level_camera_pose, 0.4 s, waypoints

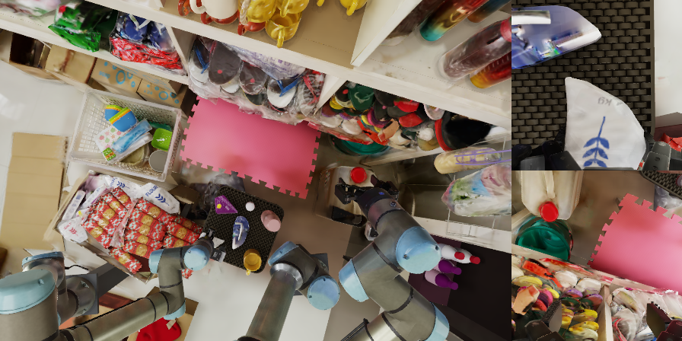R 312 791 29, -3 88 48, -100 1 -7, 88. L -156 1251 -218, 0 100 1, -41 1 -91, 72. Camera 1202, 4 100 7, 100 -4 0
R578698257497588548400501493088 L461813196500600501459501409072

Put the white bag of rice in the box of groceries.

L461813195500600500459500409027
